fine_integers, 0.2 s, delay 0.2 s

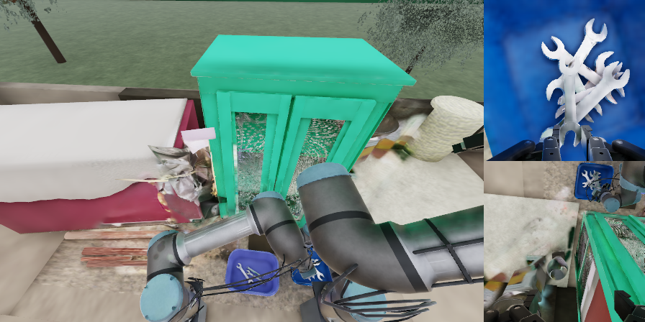R 267 -529 996, 49 -1 -87, -1 100 -2, 88. L 287 -298 65, -12 0 -99, -92 38 11, 28. Camera -83 63 1327, 68 0 -73, 0 -100 0
26745,-52869,99600,-146,26341,-176,8751,28664,-29833,6502,16858,-25245,-1007,2791

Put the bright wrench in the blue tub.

26746,-52869,99602,-147,26341,-176,8760,28604,-29917,4731,16865,-25244,-1028,3878
